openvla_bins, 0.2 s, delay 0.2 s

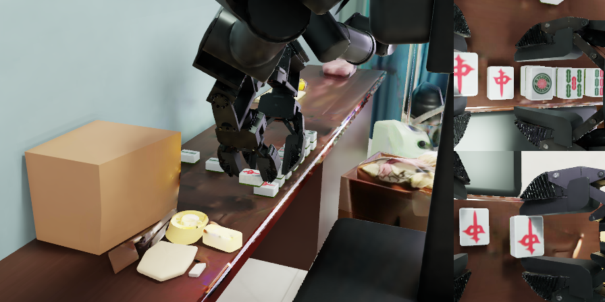R 90 41 1125, -18 98 -11, -92 -12 38, 58. L 51 50 1066, 19 68 71, 92 13 -37, 45. Camera 478, 0 -94 -35

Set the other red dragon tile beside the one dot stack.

125 121 145 128 128 128 170 135 129 141 127 128 128 101
